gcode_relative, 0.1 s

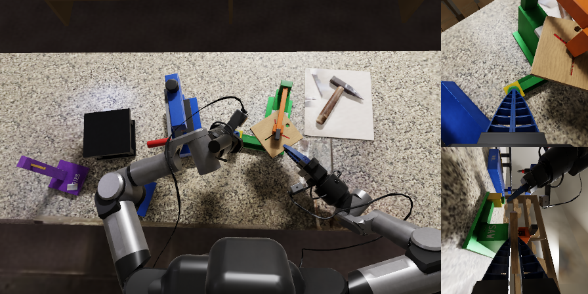R 435 -180 107, 69 72 1, -1 0 100, 14. L 489 -3 90, 46 -34 -82, -60 -80 0, 0. Camera 147 1 1083, 28 5 -96, 2 -100 -4

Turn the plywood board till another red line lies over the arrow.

T1 G91 G1 X-1.4 Y1.8 Z-0.1 A0.3 B0.1 C-0.8 S0.0
